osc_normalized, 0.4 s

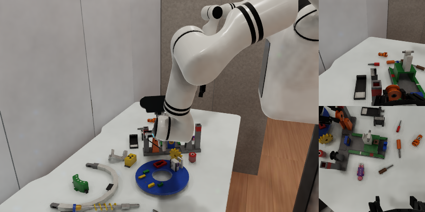R 310 -262 174, 8 14 -99, 59 -80 -7, 62. L 404 11 88, 41 -76 -50, -88 -47 1, 29. Camera 117 763 515, 32 -88 -37, -94 -34 0

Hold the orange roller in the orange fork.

[0.000, 0.000, 0.000, 0.000, 0.000, 0.000, -1.00, -0.001, 0.002, -0.013, 0.000, 0.000, 0.000, 1.00]
